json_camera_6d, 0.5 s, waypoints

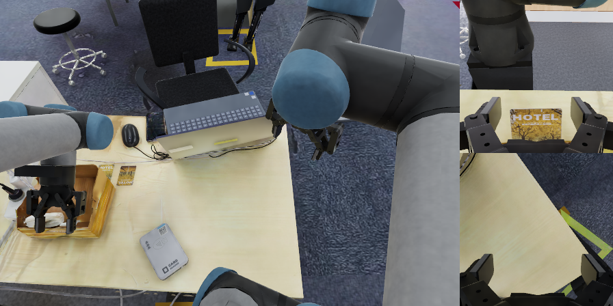R 136 -18 543, 1 59 81, 77 52 -38, 85. L -432 186 649, -3 100 -4, -100 -2 3, 66. Camera 742, -1 -59 -81
{"right": {"position": [0.136, -0.018, 0.543], "rotation": [0.642, -0.625, 0.444, 0.767, 0.516, -0.382], "gripper": 0.085}, "left": {"position": [-0.432, 0.186, 0.649], "rotation": [-0.026, -0.038, -0.999, -0.999, -0.025, 0.027], "gripper": 0.066}}

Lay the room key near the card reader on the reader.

{"right": {"position": [0.136, -0.018, 0.543], "rotation": [0.642, -0.625, 0.444, 0.767, 0.516, -0.382], "gripper": 0.085}, "left": {"position": [-0.431, 0.187, 0.656], "rotation": [-0.025, -0.041, -0.999, -0.999, -0.024, 0.026], "gripper": 0.040}}
